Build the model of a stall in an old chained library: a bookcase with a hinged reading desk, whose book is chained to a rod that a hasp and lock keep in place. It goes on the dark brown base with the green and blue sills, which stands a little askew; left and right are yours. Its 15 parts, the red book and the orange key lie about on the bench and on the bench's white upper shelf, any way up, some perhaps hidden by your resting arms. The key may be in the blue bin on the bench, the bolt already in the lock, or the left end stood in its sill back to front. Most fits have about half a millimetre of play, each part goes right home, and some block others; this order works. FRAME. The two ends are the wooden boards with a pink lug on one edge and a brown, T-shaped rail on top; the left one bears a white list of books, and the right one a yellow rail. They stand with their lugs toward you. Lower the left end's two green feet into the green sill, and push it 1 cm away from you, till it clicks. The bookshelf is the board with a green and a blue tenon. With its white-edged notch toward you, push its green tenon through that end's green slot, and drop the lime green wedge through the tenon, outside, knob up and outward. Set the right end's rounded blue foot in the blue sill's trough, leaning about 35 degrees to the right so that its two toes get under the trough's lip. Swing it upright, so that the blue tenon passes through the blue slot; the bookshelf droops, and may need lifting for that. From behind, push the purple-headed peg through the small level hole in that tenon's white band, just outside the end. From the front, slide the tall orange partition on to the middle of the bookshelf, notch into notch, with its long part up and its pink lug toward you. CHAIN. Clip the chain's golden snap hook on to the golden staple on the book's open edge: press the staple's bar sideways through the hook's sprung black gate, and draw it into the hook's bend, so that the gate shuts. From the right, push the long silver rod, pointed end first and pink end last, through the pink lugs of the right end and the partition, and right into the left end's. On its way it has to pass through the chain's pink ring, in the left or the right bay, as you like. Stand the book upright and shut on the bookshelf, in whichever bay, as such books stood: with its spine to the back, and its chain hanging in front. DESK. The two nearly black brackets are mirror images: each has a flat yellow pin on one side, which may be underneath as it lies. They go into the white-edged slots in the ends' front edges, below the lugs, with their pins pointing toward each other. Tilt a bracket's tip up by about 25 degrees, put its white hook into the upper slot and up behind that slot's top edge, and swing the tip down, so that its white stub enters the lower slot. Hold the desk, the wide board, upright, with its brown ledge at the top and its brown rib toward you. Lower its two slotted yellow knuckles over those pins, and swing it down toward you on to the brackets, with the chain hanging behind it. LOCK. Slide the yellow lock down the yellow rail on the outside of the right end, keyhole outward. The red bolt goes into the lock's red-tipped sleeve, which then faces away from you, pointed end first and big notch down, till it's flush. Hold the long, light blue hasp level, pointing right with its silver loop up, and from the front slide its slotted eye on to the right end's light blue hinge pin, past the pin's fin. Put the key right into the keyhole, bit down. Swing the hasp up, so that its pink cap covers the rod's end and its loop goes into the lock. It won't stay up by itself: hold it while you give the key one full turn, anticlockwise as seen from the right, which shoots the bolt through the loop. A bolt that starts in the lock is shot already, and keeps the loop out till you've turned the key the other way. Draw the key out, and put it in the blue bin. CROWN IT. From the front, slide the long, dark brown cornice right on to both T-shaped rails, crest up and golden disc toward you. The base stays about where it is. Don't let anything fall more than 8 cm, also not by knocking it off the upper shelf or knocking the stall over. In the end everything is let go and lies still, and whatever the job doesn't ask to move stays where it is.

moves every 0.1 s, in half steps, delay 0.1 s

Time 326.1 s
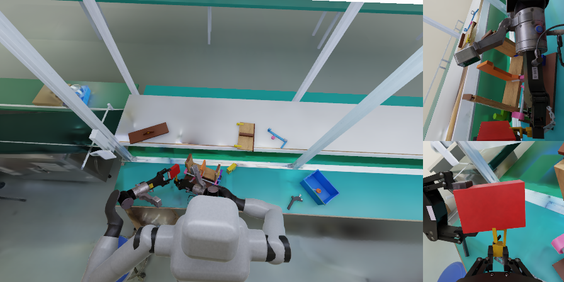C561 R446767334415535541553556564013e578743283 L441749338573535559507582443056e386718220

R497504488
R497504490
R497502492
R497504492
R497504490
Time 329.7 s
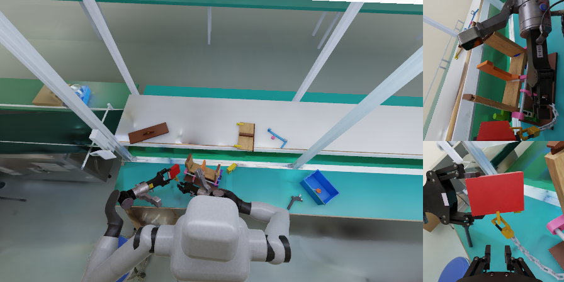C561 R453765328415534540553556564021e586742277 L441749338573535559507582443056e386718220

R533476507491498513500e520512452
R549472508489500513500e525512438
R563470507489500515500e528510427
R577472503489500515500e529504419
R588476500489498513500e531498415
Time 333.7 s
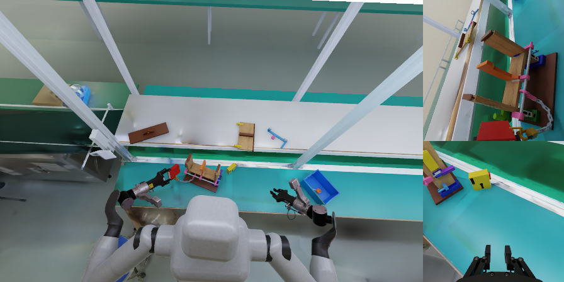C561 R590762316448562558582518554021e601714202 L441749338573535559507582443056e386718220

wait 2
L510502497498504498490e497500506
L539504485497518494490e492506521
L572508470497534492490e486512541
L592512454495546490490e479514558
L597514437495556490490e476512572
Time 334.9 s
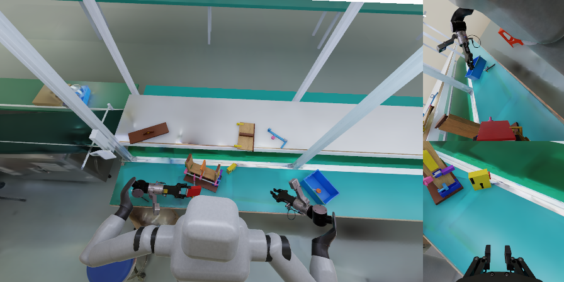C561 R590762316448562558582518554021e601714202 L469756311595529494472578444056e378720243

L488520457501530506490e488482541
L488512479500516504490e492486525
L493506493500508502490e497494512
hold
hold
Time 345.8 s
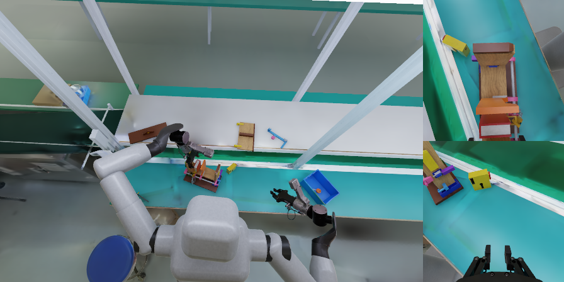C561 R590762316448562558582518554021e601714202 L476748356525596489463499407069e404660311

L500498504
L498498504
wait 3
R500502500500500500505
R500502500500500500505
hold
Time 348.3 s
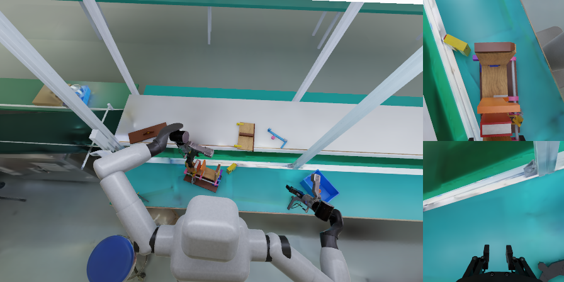C561 R623776324482577561590538478025e612706210 L476748356525596490463499407069e404659311

R538550451462524505500e520480524
R530542449464518505500e520482524
R524536448464516505500e518482523
R516528450468512503500e516484521
R512520457474508502500e512486517
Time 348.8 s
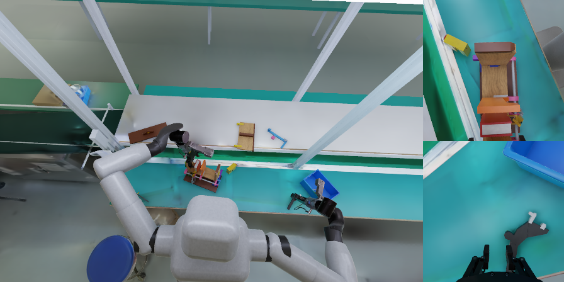C561 R631787312488592536580530449025e616701216 L476748356525596490463499407069e404659311

R507516463478506502500e509488513
R506510471484502501500e507492511
R503506484492500501500e505494506
R501502494e502498504
hold
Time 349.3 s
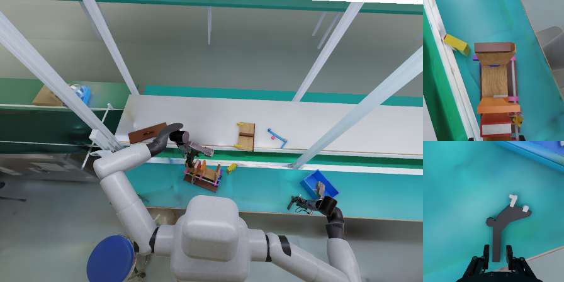C561 R633790304488596523578524442025e618699218 L476748356525596490463499407069e404659311

hold
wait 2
R498506502
R496514504
R496518502e512480517
R498514502e512476519
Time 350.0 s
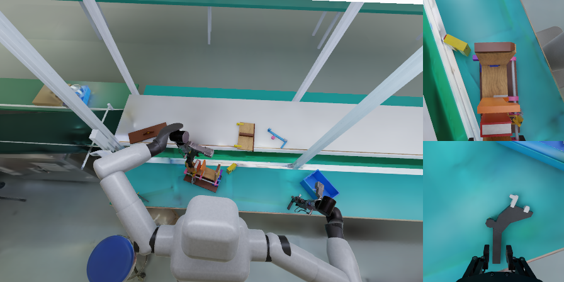C561 R632792305488596524578524442025e619698219 L476748356525596490463499407069e404659311

R500514496
R500512500
R498512500
R498510500
R500508502
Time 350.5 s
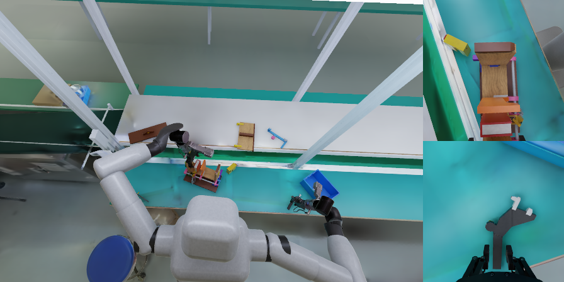C561 R632794305488597523578524442025e620695222 L476748356525596490463499407069e404659311

R500508502
R500508502e505492512
R500508502e505492512
R500508498
R498508498
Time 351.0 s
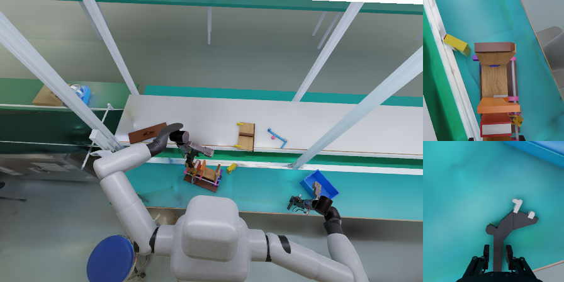C561 R632796306488596523578524442025e621694224 L476748356525596490463499407069e404659311

R498508500
R500506500
R500506502
R500506502
R498506502
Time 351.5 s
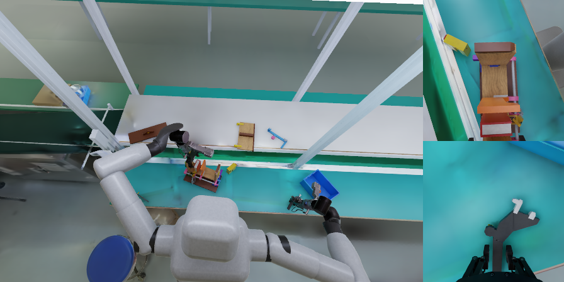C561 R632798306488597523578524442025e622694225 L476748356525596490463499407069e404659311

R498506502498500500500
R498506502
R502504502
hold
hold
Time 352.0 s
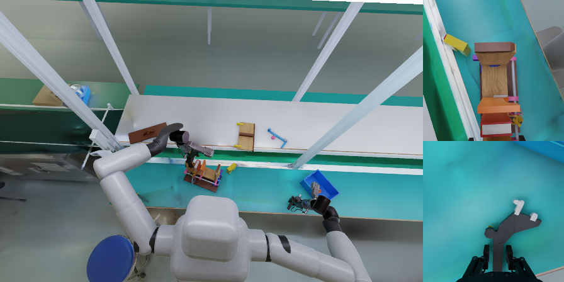C561 R631799306488597522578523442025e622693226 L476748356525596490463499407069e404659311

hold
hold
R500502500500500500474
R498504500500500500474
R500502500500500500486
R500502500500500500486
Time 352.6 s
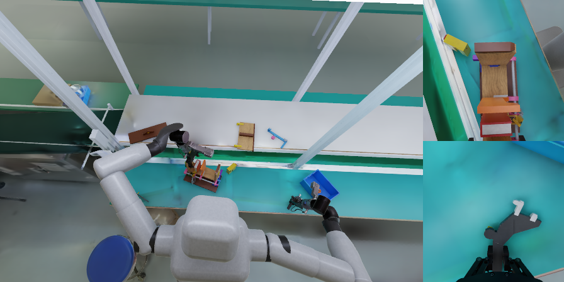C561 R631799307488597522578523442014e622693227 L476748356525596490463499407069e404660311

R500502498500500500486
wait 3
L505494494500500498500e496502498
L520480476497500492500e483510493
L536460457495500486500e469520487
L543442440496500480500e456528480
L540424430498498478500e445534469
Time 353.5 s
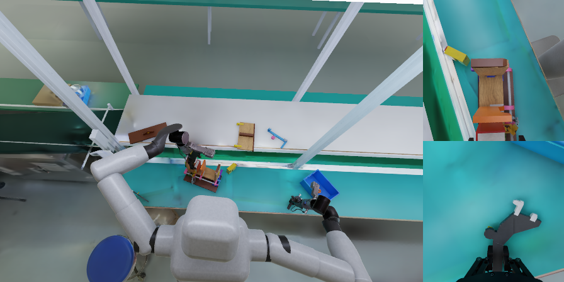C561 R631799307488597522578523442014e622693227 L481742350531594488464500407069e400662309

L530410427500498478500e441538463
L518406430504498478500e442538457
L502410436508496481500e444538453
L491420441511494487500e452534452
L486436449511494489500e460528455
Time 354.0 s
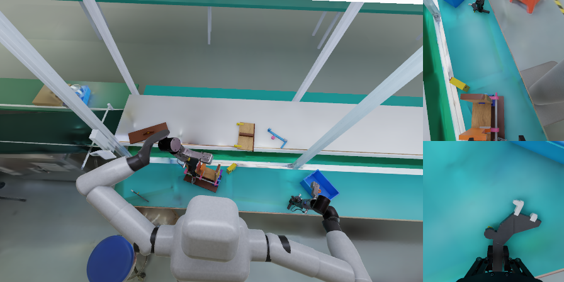C561 R631799307488597523578523442014e622693227 L485719333547588493469509405069e386671299

L485456463509494493500e471520464
L488476477506496497500e484512477
L495490488e493506493
L500500496
hold
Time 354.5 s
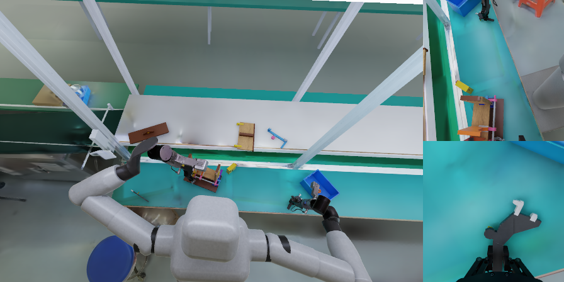C561 R631799307488597523578523442014e622693227 L482711327551586500473516405069e380675292

hold
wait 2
Le500502500
L504500498498502498500e500506502
L508502497498502496500e503510506
L514502497497502494500e503516508
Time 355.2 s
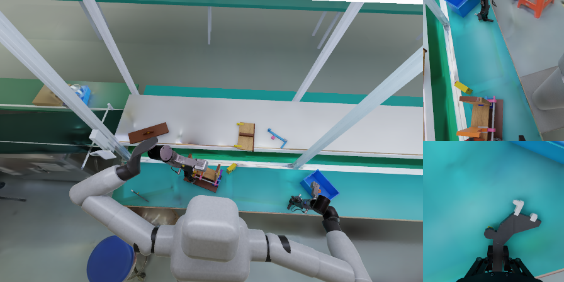C561 R631799307488597523578523442014e622693227 L483711327552586499472516405069e381676293

L518504494497504492500e505520510
L520504494497506492500e505526512
L523504492495506490500e507532513
L525504492493506487500e507538513
L526504494493506485500e507544511
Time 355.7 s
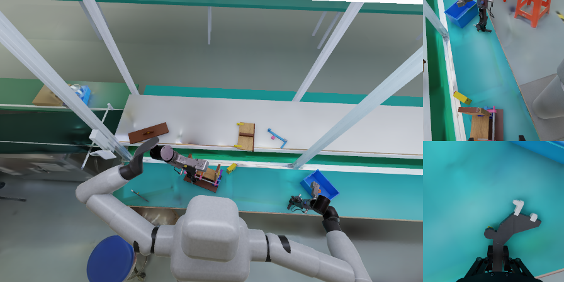C561 R631799307488597523578523442014e622693227 L487712325558581495470515406069e382682295

L528504496495504484500e507548509
L528502496492502483500e508554505
L526500496490502479500e508560501
L522500500490500477500e508564495
L518502502490498477500e507568489
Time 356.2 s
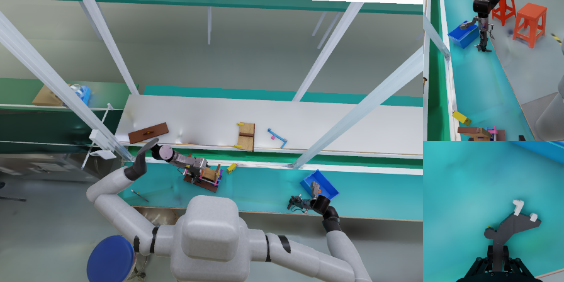C561 R631799307488597523578523442014e622693227 L494712324570571489470515406069e383695296

L515502507490496477500e509570485
L509502511488492477500e508572477
L501502516488488475500e507572467
L494506521488486475500e506572457
L486512525486484475500e508570451
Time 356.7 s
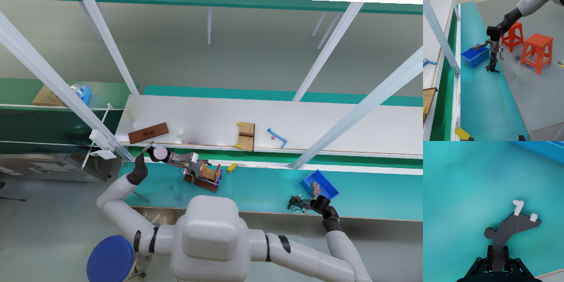C561 R631799307488597523578523442014e622693227 L496712327584553489479512403069e385712291

L477518530486480477500e507568443
L467524533486476479500e506562433
L457530532484474481500e506556425
L445540533482472483500e507550419
L437548532483468487500e506542413
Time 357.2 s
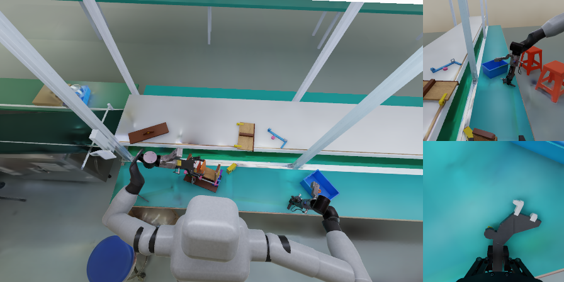C561 R631799307488597523578523442014e622693227 L488717335593536501500503400069e387728275

L426556529483466489500e506532409
L420560521485468493500e506522407
L411568516484466497500e506514407
L406570508484466499500e506504407
L402572501484468503500e504496409
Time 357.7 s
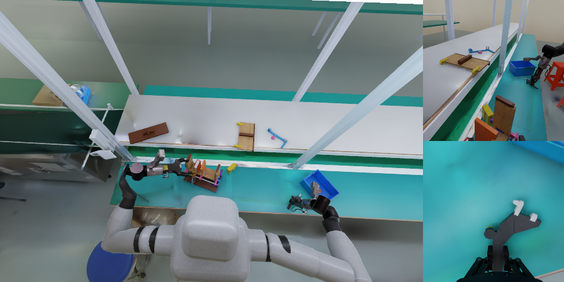C561 R631799307488597523578523442014e622693227 L468731342591532525530489405069e388734252

L399572493482468506500e505488413
L398570485483468508500e505482415
L397566475485470511500e505476419
L399560469485474513500e506470425
L405554466487476513500e504468433
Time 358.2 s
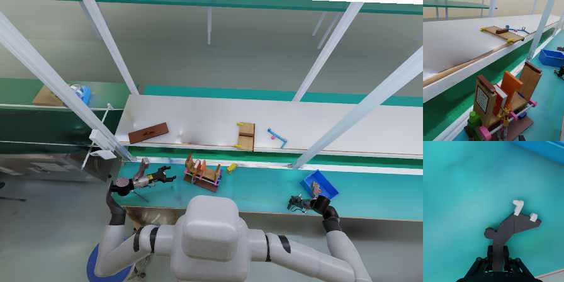C561 R631799307488597523578523442014e622693227 L442748339579543544555481419069e389730231

L411548464487478513500e505466441
L416542461487480513500e505466447
L425534464489484513500e504466455
L435528466491486513500e503468464
L445522471493488511500e503472470
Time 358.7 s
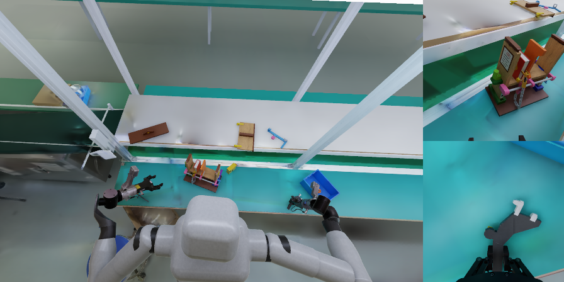C561 R631799307488597523578523442014e622693227 L421758330565556551570481432069e390722218

L458516476493492509500e504478478
L468510481495494506500e503484484
L481506488e503490490
L492504495e502496496
hold
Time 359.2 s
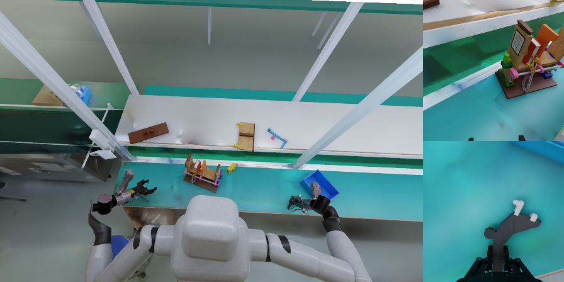C561 R631799307488597523578523442014e622693227 L413761325559562552575482436069e391718213

hold
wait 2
R500488498
R500476498
R500468504
R501468506
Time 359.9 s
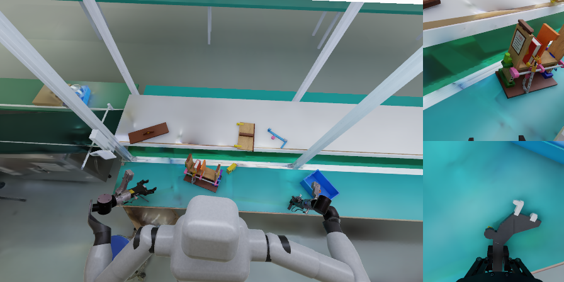C561 R631797306488597522578523442014e622694225 L412761325559562552575482437069e391718213

R500468504
R498480504
R498492504
hold
hold
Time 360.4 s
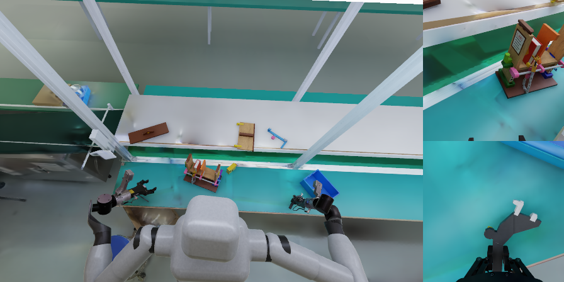C561 R631792307488597522578523442014e621695222 L412761325559562552575482437069e391718213

hold
hold
R466500497503500512490e495506488
R375498493513496539490e479526462
R271478496526494572490e458550435
R205434504536492593490e441570425
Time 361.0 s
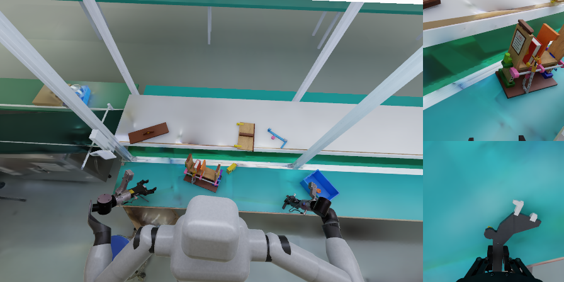C561 R613791306468590529572543445015e618698218 L412761325559562552575482437069e391718213

R204380516543492597490e430578430
R257354517540494585490e433570448
R353386513529496556490e453548470
R442450505512498523490e479522490
R488490501
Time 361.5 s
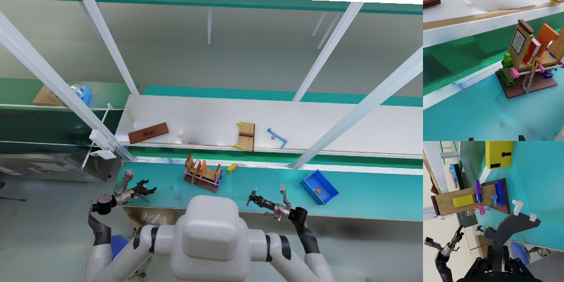C561 R556765308420539545527591469015e604712204 L412761325559562552575482437069e391718213

hold
hold
hold
R496504502e496506500
R490516505502502504490e488518501
R478532506505504508490e478534500
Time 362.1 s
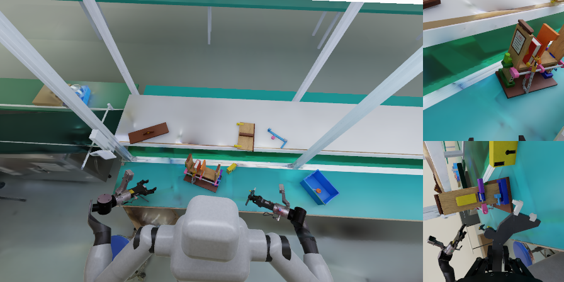C561 R555765308419538546526592470015e603715204 L412761325559562552575482437069e391718213

R461542509507506511490e468548501
R439546511509504515490e460558507
R415546511510500519490e453568516
R391540512512494521490e448572523
R372528511516490523490e446570531
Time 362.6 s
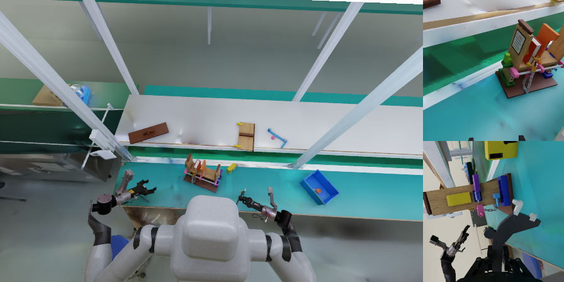C561 R540776310416525549515596477015e594727206 L412761325559562552575482437069e391718213

R364512508518486523490e449566535
R363500500518482521490e451556536
R377492497518482517490e457546536
R403488494513486513490e466534529
R442490497509492507490e481520518
